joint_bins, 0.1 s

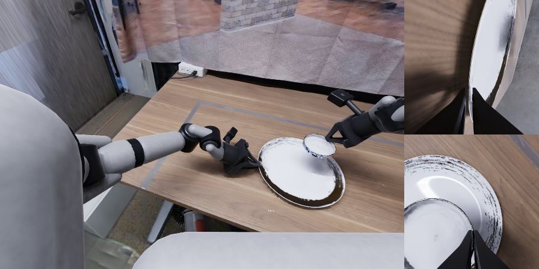R joints -31 90 -38 -122 68 40 -10, 465 -312 117, 41 24 -88, 50 -87 -1, 3. L joints -37 24 -63 -81 116 39 2, 434 -108 27, -1 -87 -49, 0 -49 87, 7. Torso joints 694. Base. Camera 64 60 544, 70 0 -72, 0 -100 0

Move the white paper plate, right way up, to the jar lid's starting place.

128 128 128 128 128 128 128 0 128 128 128 128 128 128 128 69 128 128 128 128
